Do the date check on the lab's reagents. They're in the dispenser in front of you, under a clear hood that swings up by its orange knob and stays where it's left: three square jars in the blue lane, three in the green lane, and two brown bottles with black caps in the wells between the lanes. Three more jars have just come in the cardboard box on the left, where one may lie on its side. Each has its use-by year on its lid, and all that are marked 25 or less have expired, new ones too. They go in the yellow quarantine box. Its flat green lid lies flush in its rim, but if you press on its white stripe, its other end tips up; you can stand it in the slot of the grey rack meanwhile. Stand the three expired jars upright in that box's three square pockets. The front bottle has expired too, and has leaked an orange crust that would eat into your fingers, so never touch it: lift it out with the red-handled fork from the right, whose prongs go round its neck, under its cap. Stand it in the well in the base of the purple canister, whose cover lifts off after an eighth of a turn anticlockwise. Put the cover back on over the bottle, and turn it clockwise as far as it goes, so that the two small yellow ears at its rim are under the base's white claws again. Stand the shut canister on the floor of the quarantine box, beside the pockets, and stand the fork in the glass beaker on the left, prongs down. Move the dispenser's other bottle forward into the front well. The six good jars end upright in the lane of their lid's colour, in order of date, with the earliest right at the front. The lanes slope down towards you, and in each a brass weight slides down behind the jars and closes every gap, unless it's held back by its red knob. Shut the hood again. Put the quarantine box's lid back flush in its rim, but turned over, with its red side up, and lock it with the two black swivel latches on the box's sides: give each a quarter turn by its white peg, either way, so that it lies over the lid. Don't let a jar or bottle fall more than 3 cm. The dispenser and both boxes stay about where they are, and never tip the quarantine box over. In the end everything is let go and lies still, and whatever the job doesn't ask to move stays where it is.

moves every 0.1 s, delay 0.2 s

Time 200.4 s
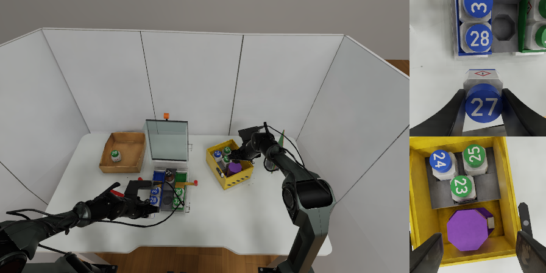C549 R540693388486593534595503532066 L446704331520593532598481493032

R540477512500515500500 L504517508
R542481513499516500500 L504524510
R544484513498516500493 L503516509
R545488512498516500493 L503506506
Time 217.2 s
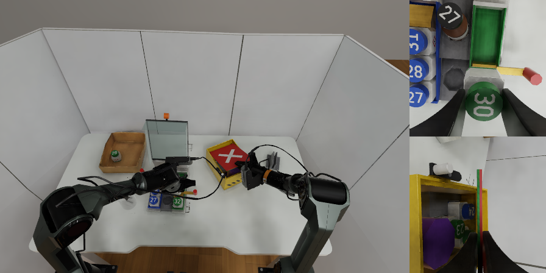C549 R535697381432538563483409537004 L472694352502594534600496506033

R500508507504499499497 L497482465498503494490
R499509507505499500497 L500498462499503493490
R500508507506500501497 L504513463499502492490
R500506506505500501497 L508524468499502491490
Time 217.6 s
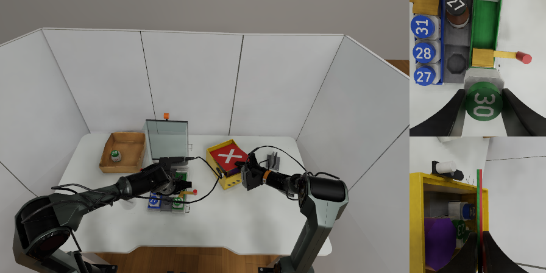C549 R535699382431536563483408534004 L470687342508594533599491504033

R501505505505500501497 L509529476500502491490
R501505504505500501497 L509529484501502491490
R501504504504500501497 L509526489502502492490
R501504504504501501497 L509522492501502493490
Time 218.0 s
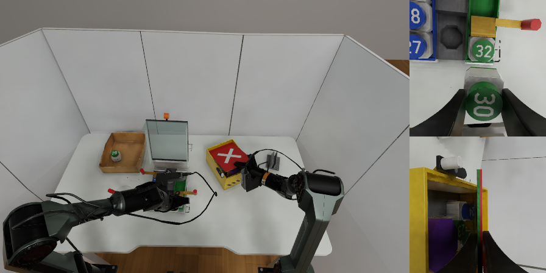C549 R535701383430532564485406530004 L471696333513594531599485503033

R501503505 L508514495501502495490
R501502505 L506506497501501497490
R501501505 L505501499
R501501505 L505505501
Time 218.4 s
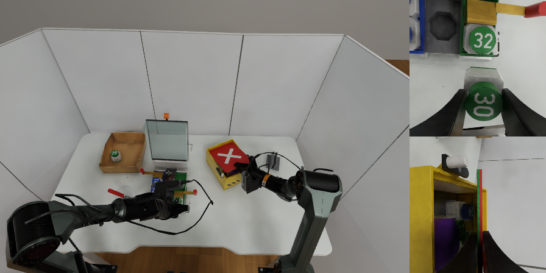C549 R535702383429528565487404526004 L471704331519593532598479502033

R501500505 L504509503
R501500505 L504512503
R501501505 L503510503
R501501505 L503508504
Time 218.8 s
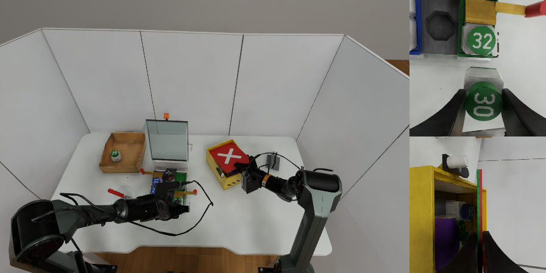C549 R535702383429528565487404526004 L472706331520593532598479502033

R501500505 L502507504
R501501505 L502507504
R501501505 L502508504
R501500505 L502505503
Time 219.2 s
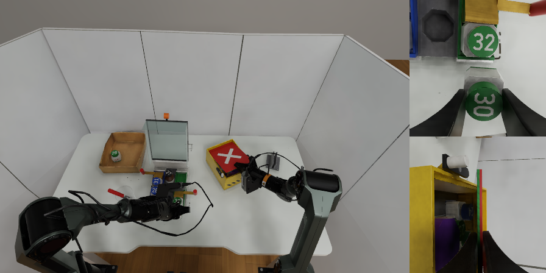C549 R535702383429528565487404526004 L472709332520592532598479501033

R501500505 L502502502
R501501505 L502500501
R501501505 L502499501
R501500505
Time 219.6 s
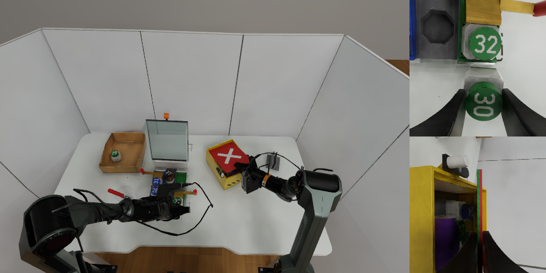C549 R535702383429528565487404526004 L472711333520592533598478501033

R501500505
R501501505
R501500505
R501500505
R501501505
R501500505
R501501505
R501501505
R501500505
R501500505500501499514 L501498506
R501500505500501499513 L502496512
R501501504500501499510 L503493525
R499502499 L503491534
R504500492 L502491533
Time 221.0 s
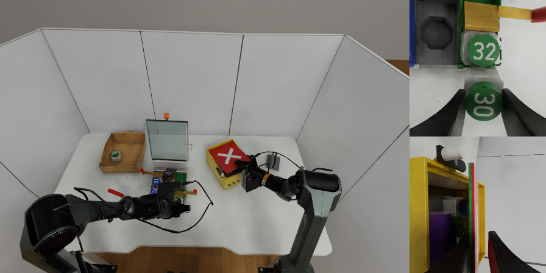C549 R536702385431527567487404526016 L473710335521592533598478501033

R509497486 L501491528
R513495481 L500494515
R515492478 L500497507
R516485477 L500498502
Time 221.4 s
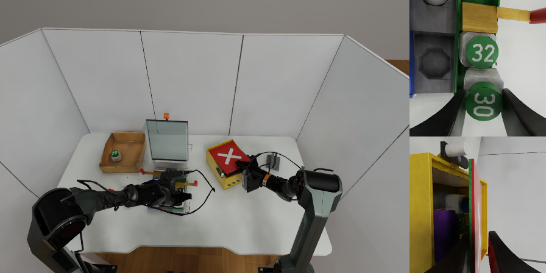C549 R537702384432529567487405527016 L473708345521592533597478501033

R517482476 L500498501
R511484481 L499498501
R504489487 L497503502
R499494492 L495508503500499501490
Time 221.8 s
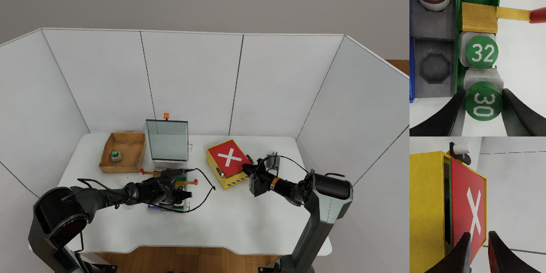C549 R543699378432529567486405527016 L473708346521592532597478501033

R499495494 L493512503
R499495494 L493514503501499501490
R499495494 L495511502
R499496495 L499509500501499505490
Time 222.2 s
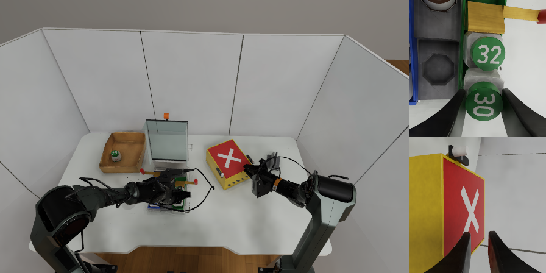C549 R544698377431529567486405526016 L472710347519593532598479502033

R499498497 L503507499501498509490
L503508499500497512490
L502506498500498511490
L501505498500498510490
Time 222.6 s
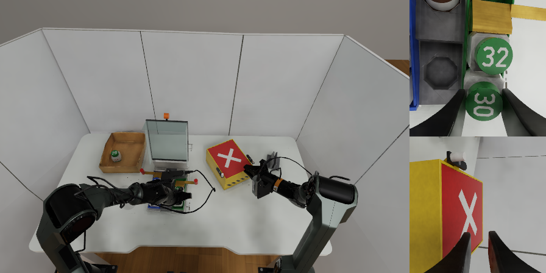C549 R544697376430528566487404526016 L473713347512594533599486503033

L502506498501498510490
L502505498501498509490
L500503498501499506490
L499501499501500504490
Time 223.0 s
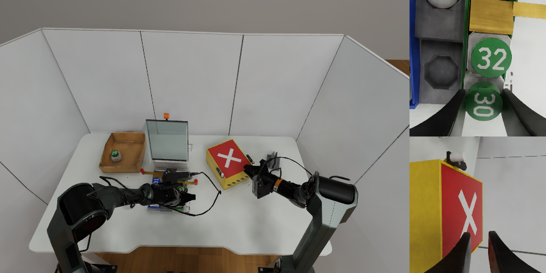C549 R544697376430528566487404526016 L474715347502594533600496505033

hold
hold
hold
hold
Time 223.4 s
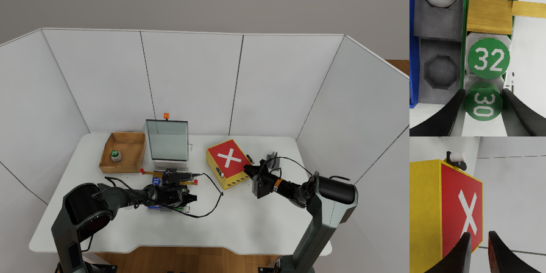C549 R544697376430528566487404526016 L474715347501594534600497505033

hold
hold
hold
hold
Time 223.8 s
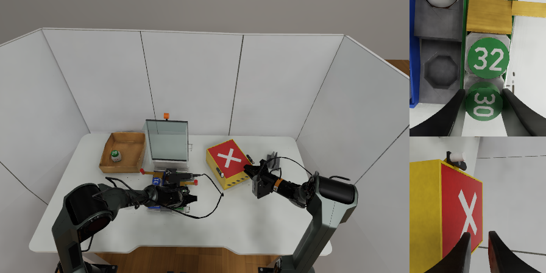C549 R544697376430528566487404526016 L474715347500594534600498505033

R506502512495506500500 L499500500500500500514
R513504524490512499500 L500500500500500500510
R519503534486518500500 L500488497499500500509
R522501539486521500500 L499477494
R520499534488520502500 L487471491
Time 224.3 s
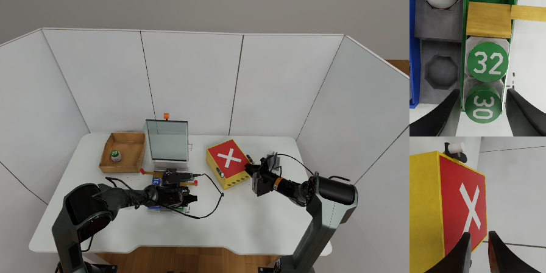C549 R546698379435532569488406533016 L474715347500594534600499505042

R518498529491518502500 L475472488499499499500
R515497525492516503500 L465475488498498499500
R511496518495511502500 L470486490497498500500
R510496517495511502500 L468487490497498501500
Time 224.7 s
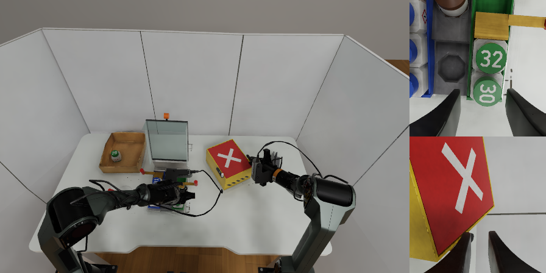C549 R552699389450542576499412548016 L469705345500594535600498505042

R511495518495512503500 L466486490497498501500
R512495520494514504500 L460483489497497501500
R513494520493515505500 L457484494497497500500
R512494519493516505500 L456486498497497500500
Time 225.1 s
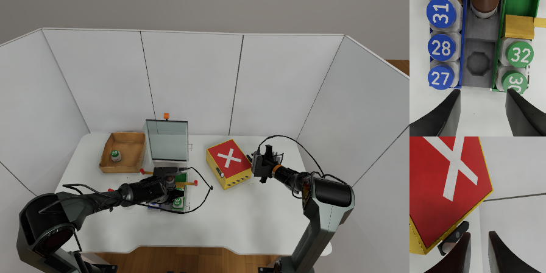C549 R555698393458546578508416554016 L459699344499594534600498508042

R511495517494515505500 L460489500497498500500
R511495516494515506500 L461492506497499500500
R511496515494515506500 L461495511497499500500
R511495515494515506500 L462497514
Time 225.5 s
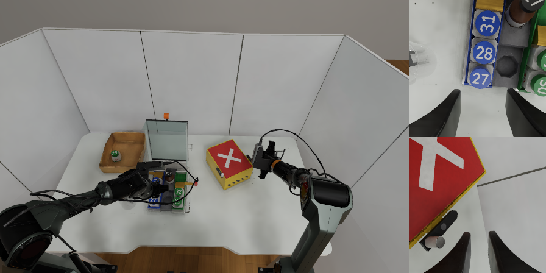C549 R558698398468551580521422558016 L446693345498594533599499511042

R510495513495515506500 L464499517498499500500
R509495512495515506500 L466498521499498499500
R508495512495514507500 L467498525
R506495510497511505500 L477500519
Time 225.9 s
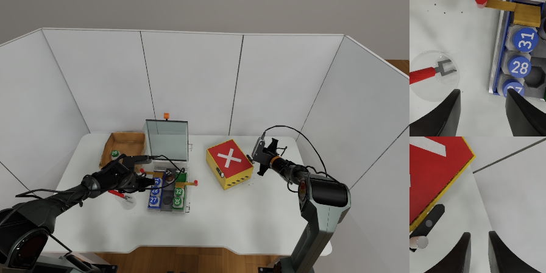C549 R561698401477555580536428559016 L433692351496595531599500513042

R505495509497511505505 L478502519499500499500
R505496508496511505505 L476502523499499499500
R506495509495513507500 L470501527
R505495507497510505500 L478502520
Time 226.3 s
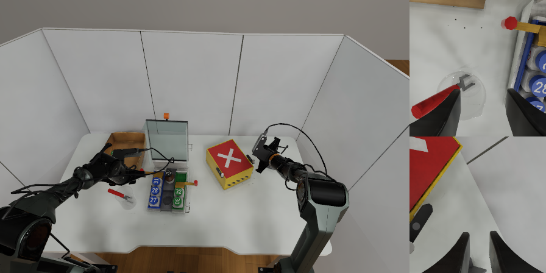C549 R562698403484558580547433558020 L424692357495595530599500515042

R504495507497510505500 L479503520499499499500
R504495506497511506500 L478505524
R504494507496513507500 L473506529499498498500
R504494506496515508500 L473508531
